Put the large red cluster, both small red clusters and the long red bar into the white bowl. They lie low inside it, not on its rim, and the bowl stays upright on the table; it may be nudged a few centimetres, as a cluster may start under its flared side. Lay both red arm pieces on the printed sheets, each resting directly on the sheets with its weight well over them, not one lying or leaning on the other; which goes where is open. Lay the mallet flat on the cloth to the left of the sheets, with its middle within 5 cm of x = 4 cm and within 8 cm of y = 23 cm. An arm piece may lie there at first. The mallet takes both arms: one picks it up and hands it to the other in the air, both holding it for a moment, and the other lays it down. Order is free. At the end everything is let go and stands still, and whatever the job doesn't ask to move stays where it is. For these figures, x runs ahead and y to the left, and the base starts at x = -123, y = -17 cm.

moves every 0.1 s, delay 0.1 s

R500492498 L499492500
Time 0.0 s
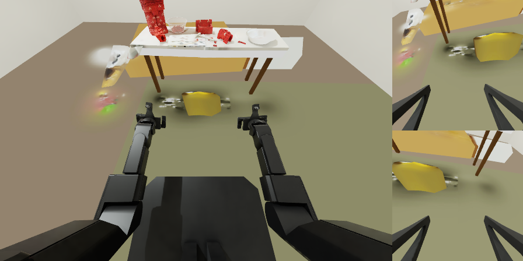C560 R573634345510555583599484498099e576608227 L435632346491554583599515501099e429608228

R499484496500500501500 L498484499499500499500
R500466492501499502500 L496466499499501498500
R501453489501499503500 L492449500500501498500
R505440485502499502500 L484431502501500499500
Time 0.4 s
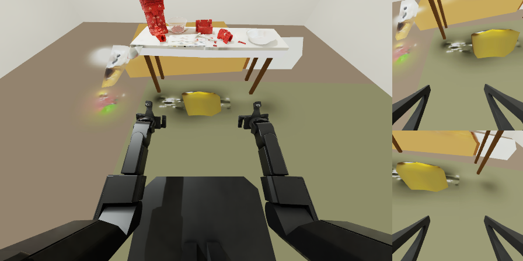C560 R572628343508558581599487499099e577608227 L436629343494561579599511499099e428608229

R505434484502499503500 L484422504501500499500
R505430484502499502500 L486417506503500498500
R505430484503499502500 L486418505503500498500
R504429485503499503500 L485422502501500499500
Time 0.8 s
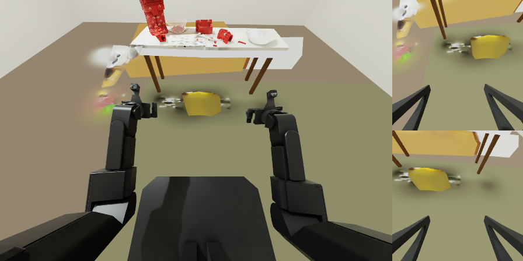C560 R573608335504562578600493501099e580607226 L432606342498567574600506498099e423605235

R504425486504499502500 L485422502501500499500
R504428488505499502500 L485425502502500498500
R504433487504499502500 L486430501502500498500
R503445489503499501500e525485523 L487442500502499499500e430450523
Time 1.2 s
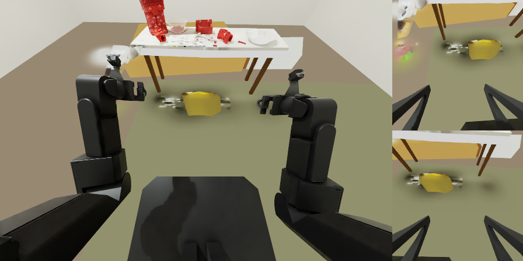C560 R573584329499564577600498503099e585604232 L428581342503571570600499496099e415598247

R503452491504500500500e529482520 L488451500502500503500
R501469492 L491467498500502507500
R496477495502498500500 L501475500e467462510
R497487497e528482503 L506487500e483478506
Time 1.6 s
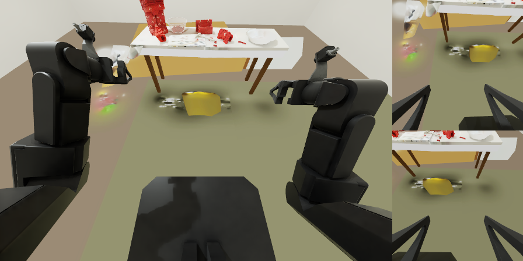C560 R575569326498563578600502502099e594599239 L423566341503572570600497499099e393581253

R500492498501498497500 L498491499501501504500
R497496499 L501492501
R496497499 L503493501
R496497499 L503494501
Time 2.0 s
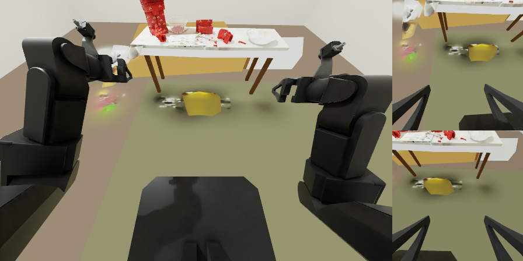C560 R576568326498563578600500502099e600595239 L423565341503572569600499497099e389576254

R496497499 L503494501
R497498499 L503494501
R498499500 L502496501
L501498500
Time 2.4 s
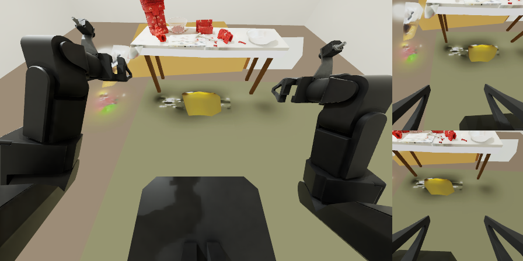C560 R575567326498562578600500503099e600595239 L424564341503571570600499497099e389576254

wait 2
B505499501
B510499502
B515498502
B519497502
